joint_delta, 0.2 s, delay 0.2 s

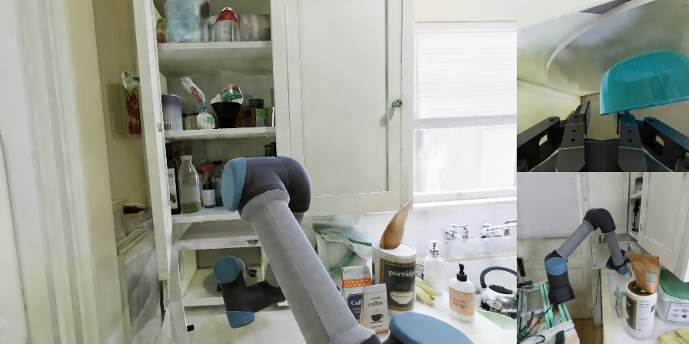R joints -181 -41 112 -218 -121 209, 682 -7 103, 71 -53 -46, 66 73 18, 28. Camera -184 412 575, 86 -51 -8, -51 -86 -4

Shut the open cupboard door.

R539429586497467525501
